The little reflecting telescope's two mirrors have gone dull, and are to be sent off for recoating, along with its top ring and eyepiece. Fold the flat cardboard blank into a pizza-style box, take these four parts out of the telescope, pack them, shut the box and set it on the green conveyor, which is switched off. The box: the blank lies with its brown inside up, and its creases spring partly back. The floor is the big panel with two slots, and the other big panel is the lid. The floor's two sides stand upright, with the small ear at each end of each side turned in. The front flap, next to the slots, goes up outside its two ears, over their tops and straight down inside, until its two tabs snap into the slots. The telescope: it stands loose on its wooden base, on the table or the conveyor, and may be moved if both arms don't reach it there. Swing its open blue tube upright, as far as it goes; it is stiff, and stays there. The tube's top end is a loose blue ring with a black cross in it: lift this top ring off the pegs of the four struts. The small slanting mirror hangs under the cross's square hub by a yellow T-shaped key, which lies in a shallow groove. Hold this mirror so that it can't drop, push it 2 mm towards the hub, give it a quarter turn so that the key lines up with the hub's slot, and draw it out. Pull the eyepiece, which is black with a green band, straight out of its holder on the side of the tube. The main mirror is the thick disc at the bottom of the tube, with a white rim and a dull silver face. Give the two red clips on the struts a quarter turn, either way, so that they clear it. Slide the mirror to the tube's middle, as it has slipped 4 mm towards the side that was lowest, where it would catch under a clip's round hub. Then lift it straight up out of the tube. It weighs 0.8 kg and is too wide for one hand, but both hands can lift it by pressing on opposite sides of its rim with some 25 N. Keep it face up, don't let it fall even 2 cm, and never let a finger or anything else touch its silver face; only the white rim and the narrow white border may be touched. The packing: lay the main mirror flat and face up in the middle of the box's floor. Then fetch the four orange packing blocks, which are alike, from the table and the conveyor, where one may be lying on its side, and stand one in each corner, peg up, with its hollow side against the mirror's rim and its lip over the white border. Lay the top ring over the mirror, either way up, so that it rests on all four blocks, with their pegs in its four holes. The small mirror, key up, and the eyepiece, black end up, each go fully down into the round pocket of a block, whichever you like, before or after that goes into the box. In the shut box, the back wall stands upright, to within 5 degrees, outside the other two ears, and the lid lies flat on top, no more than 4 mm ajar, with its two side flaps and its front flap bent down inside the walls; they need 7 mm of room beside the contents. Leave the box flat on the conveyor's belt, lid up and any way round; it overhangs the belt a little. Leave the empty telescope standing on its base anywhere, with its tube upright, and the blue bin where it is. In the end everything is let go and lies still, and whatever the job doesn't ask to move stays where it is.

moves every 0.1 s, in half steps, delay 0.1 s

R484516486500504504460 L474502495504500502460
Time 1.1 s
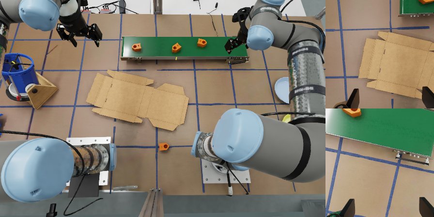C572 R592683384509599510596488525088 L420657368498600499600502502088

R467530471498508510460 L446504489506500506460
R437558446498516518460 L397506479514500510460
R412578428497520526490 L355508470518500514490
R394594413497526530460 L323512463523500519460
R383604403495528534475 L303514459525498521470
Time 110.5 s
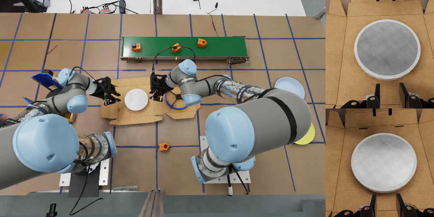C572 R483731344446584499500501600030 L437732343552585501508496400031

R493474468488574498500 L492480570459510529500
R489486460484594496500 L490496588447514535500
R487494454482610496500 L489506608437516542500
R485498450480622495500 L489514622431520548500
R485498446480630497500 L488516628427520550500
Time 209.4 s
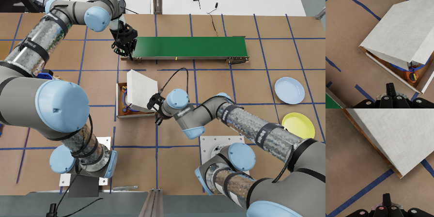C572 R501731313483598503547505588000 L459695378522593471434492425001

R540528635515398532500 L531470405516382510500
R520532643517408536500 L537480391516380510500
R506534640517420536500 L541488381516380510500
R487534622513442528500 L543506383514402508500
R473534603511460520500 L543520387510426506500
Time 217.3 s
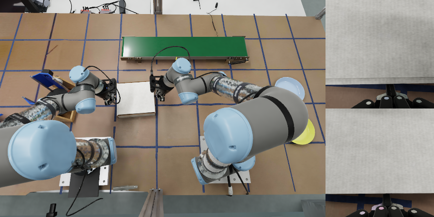C572 R490740346463593497491500600000 L431740341525597503509500400001

R492484498 L506486498
R492472498 L506474498
R492470498 L506472500
R492460502 L506464504
R492456504 L506460506
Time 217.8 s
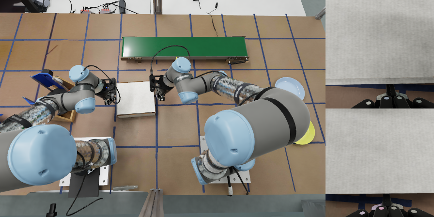C572 R490738346463593496491500600000 L431738341525597502509500400001

R492452506 L508454508
R492448508 L508452508
R494450508 L510452508
R494452514 L512456514
R495454520 L513458520
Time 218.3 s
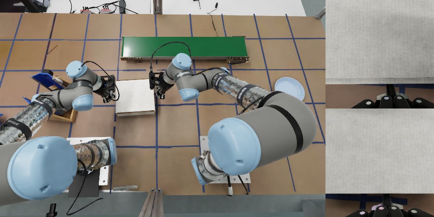C572 R490731347463593496491500600000 L431731343525597502509500400001

R497456526 L515460526500502498500
R499456530502502502500 L515460530
R499458530 L517462532
R499460532 L517466534
R499462534 L519468537
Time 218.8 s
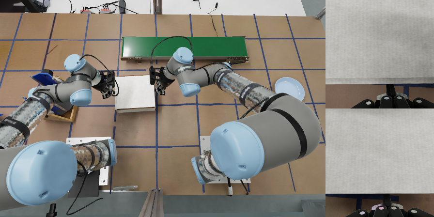C572 R491726351464593497492500600000 L432726347525597502509500400001

R501464536 L519470539
R501464536 L519470539500502498500
R499466534 L519472537
R499468534 L519472537
R499470536 L519474539
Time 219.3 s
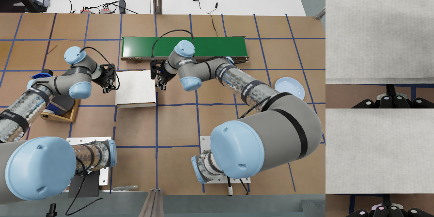C572 R492722356464593497492500600000 L433722352525597502508500400001

R499472538 L519474541500504498500
R501474540 L521474543
R501476536500502502500 L521478539
R499478536 L519480541
R499478538 L519480541
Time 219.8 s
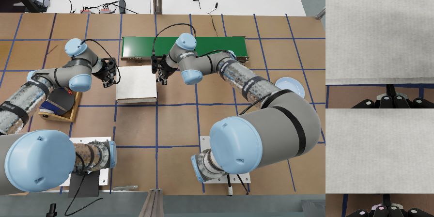C572 R493718362464593498493499600000 L434719358525597502507500400001

R499480540 L521482543
R501482542 L521482545
R499484538 L521484541
R499484538 L519486541
R497486540 L521488543
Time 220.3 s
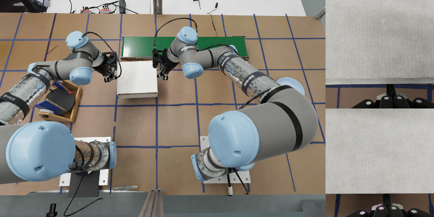C572 R495716368464593498493500600000 L435717365525597502507500400001

R499488542 L521490545
R499488544 L521490547500504498500
R497490538 L521492541
R497490538500500504500 L521492541
R497492540 L521494543
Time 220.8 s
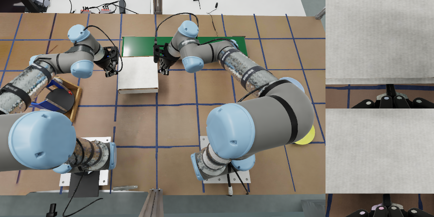C572 R496715374464593498493500600000 L436716371525597501506500400001

R497492542 L521494545
R497492544 L521494547
R497494538 L521494541
R497494538500502502500 L521494541
R495494538 L521494541
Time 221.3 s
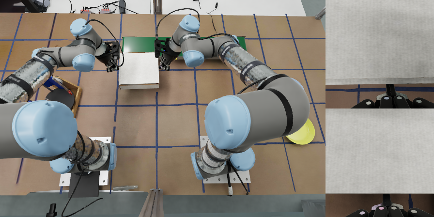C572 R497715380464593498494500600000 L437715378525597501506500400001

R495494540 L521494545
R497494544 L523496547
R497494538 L523496541
R497494540 L525496541500502496500
R497494540 L523496541
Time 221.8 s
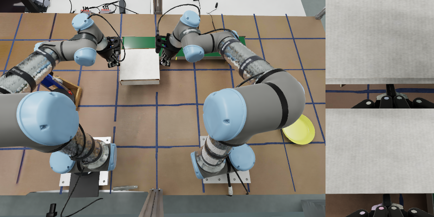C572 R498715386464593498495500600000 L438715384525597501506500400001

R497494542 L525494545
R497494544 L525494547500504498499
R495494538 L525494541
R495494538 L523494541
R493494538500500504500 L523496541
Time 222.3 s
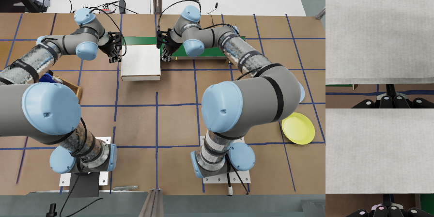C572 R499714392464593498495500600000 L439715391525597501505500400001

R493494542 L523496545
R495496544 L525496547
R493494538 L523494541
R493494538 L523494541
R493494538 L525494541
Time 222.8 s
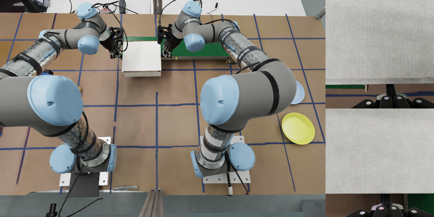C572 R500714399464593499496500600000 L440715397525597501504500400001

R493494542500500502500 L525494545
R493494544 L525496547500504496500
R493496538 L525496541
R493496538 L525496541
R493496540 L527496543
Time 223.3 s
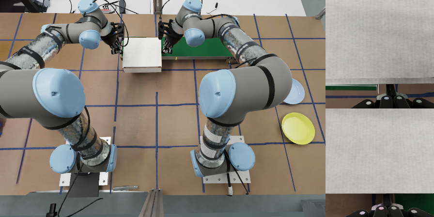C572 R501714405464593499496500600000 L441715404525597500504499400001

R493496542500500502500 L527494545
R493494544 L527494545
R493494538 L527494539
R493496538 L527494541
R493496540 L529496541
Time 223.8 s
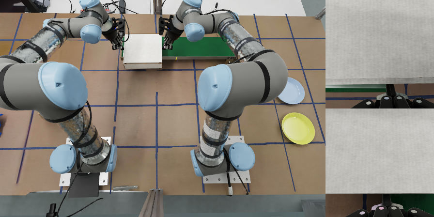C572 R501714411464593499497500600000 L442714410525597500503499400001

R493496542502500504500 L529496545
R491496544 L527494545
R491494538 L527494541
R491496538 L529496541
R491496540 L529496541
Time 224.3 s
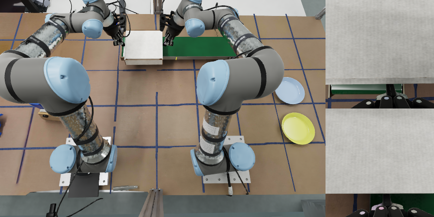C572 R502714418464593499497500600000 L443714417525597500503499400001

R489496540 L527496543502504498500
R489496540500500502500 L527496543
R489496538 L527496541
R489504532 L527504533
R489510524 L525510525
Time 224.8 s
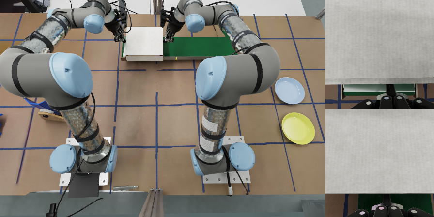C572 R503714424464593500498499600000 L443715423525597501503500400001

R490516518 L523516519
R490518514 L524518515
R490520512 L522518513
R488518510 L520516511
R488516508 L518516508
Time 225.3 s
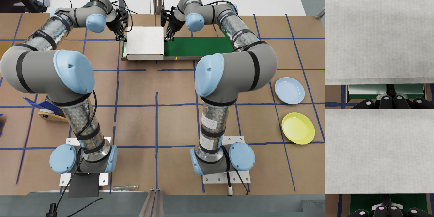C572 R504717426464593499498500600000 L444718426525597501502500400001

R486514508 L518514508
R486512508 L516512506
R486510506 L516510506
R488508506 L516506504
R486504504 L516504502
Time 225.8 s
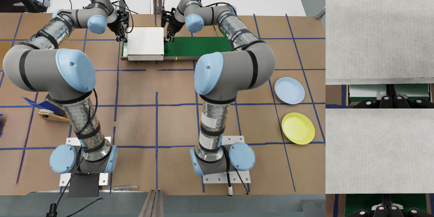C572 R504720427464593499498500600000 L444720427525597501502500400001

R486502502 L516500502
R490500502 L512498502
R492498500 L510496500
R494496500 L508496500
R496496500 L506496500
R496498500 L504496500
R498498500 L500496500
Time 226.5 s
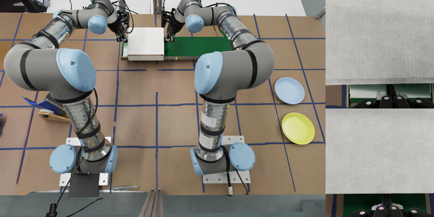C572 R504720428464593500498500600000 L445721427525597501502500400001

R500498500 L498496500
R500498500 L496496500
R502498500 L494496500
R504498500 L492496500
R506498500 L490498500
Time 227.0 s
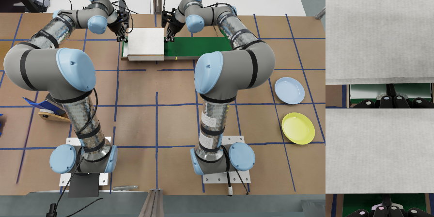C572 R504720428463593499497500600000 L445721427526597501502500400001

R508498500 L488498500
R510498502 L488498500
R508498502 L490496500
R506498500 L492496500
R504498500 L494496500
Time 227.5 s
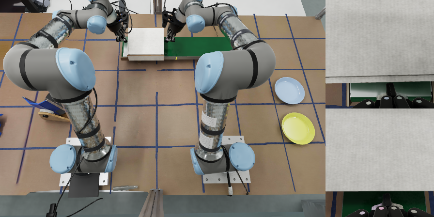C572 R505720428463593499497500600000 L444721428526597501502500400001

L494496500
L496496500
L496496500
L498498500
L498498500
hold
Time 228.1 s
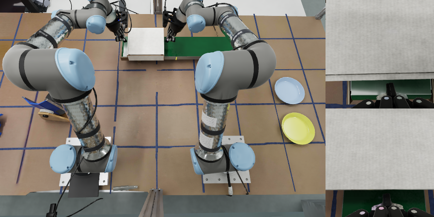C572 R506720428463593499497500600000 L443720427526597501502500400001

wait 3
R506476500 L502480500
R512452500 L502460500
R522416501 L508428498500500514500
R530388503 L514402496499500530500
R532380503 L520396495499500544500
R530382501 L522394495499500554500
R522412501 L518420494499500544500
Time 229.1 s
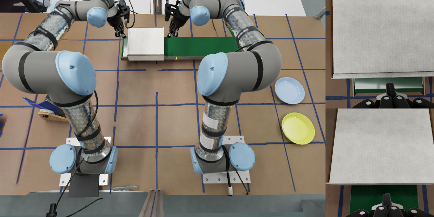C572 R509706428463593499497500600000 L444709427514599500502500400001

R516440500 L514446496499500530500
R508466500 L508470498500500518500
R504482502 L504488500500500510500
R502490502 L502496500
R502494502
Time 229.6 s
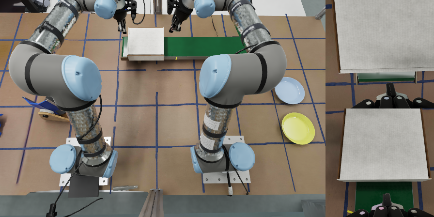C572 R511699428463593499497500600000 L446701427500600500501500400001

R502496502
hold
hold
hold
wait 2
R498502500500500500540 L500500500500500498540
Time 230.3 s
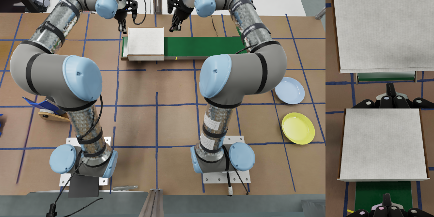C572 R511699428463593500497499600000 L446702427499600500501500400001

R498502500500500500540 L500502500500500498540
R498502500500500500540 L500500500500500498540
R500502498500500500540 L500500500500500500540
R500502498500500500540 L500498500500500500540
R500502498500500500540 L500498500500500500540
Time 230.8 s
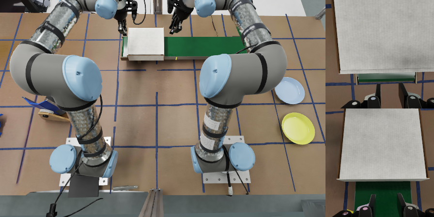C572 R511699428463593500497499600041 L446702427500600500502500400041

R500500498500500500540 L500498500500500500540
R500500500500500500540 L500498500500500500540
R500498500500500500532 L500498500500500500539
R500498500500500500516 L500498500500500500525
R500498500500500500508 L500498500500500500511
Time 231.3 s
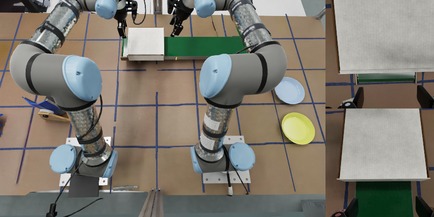C572 R511699428463593500497499600081 L446702427500600500502500400081

R500498500500500500507 L500498500500500500507
hold
hold
hold
hold
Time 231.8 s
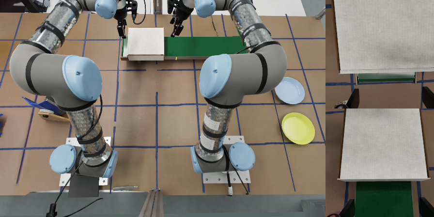C572 R511699428463593500497499600088 L446702427500600500502500400088

hold
hold
hold
hold
hold
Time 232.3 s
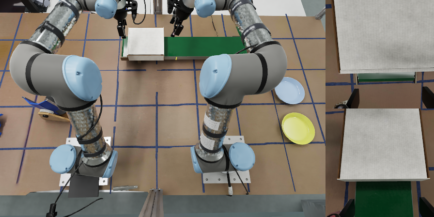C572 R511699428463593500497499600088 L446702427500600500502500400088

hold
hold
hold
hold
hold
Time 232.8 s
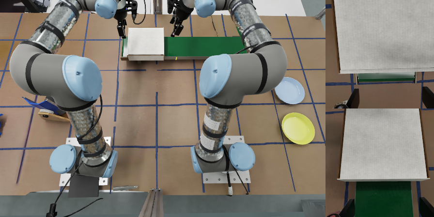C572 R511699428463593500497499600088 L446702427500600500502500400088

done
